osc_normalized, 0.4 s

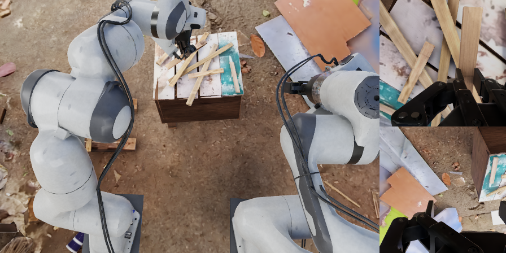R 345 -320 639, 48 -1 -88, 1 100 0, 88. L 582 25 410, -7 -11 -99, 76 63 -12, 20. Camera -37 -22 1402, 32 2 -95, 4 -100 -1

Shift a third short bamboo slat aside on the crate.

[0.000, 0.000, 0.000, 0.000, 0.000, 0.000, -0.99, 0.030, 0.047, -0.309, 0.019, 0.039, 0.258, 1.00]
